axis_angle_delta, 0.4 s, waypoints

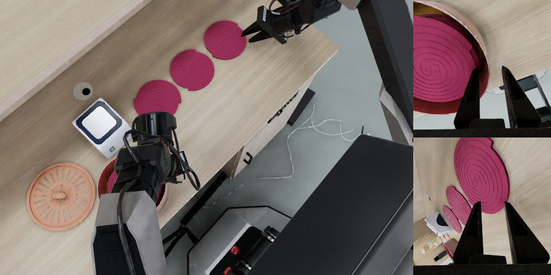R 452 -435 39, 59 39 -71, -59 -39 -71, 26. L 360 -6 58, 12 -6 -99, -48 -87 0, 24. Camera 171 62 856, 21 -24 -95, -75 -66 0

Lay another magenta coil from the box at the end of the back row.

right position: -0.3 1.2 4.0; rotation: 0.13 -0.97 0.23 0.6; gripper: 2.6
left position: -0.1 -0.2 -0.5; rotation: -0.69 -0.39 -0.61 0.8; gripper: 2.5
